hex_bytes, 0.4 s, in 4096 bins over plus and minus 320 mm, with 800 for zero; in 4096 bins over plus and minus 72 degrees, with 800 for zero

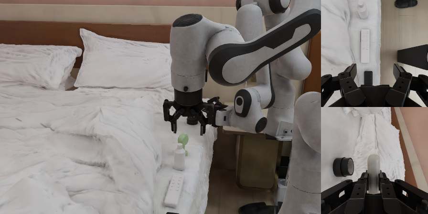R 209 553 1503, -57 7 82, 3 -99 10, 15. L 80 398 896, 5 96 26, 98 0 -20, 68. Camera 734, 0 34 94, 100 0 0

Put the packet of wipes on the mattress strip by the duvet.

96B79076D889A7A790FFF80080080080080080032B
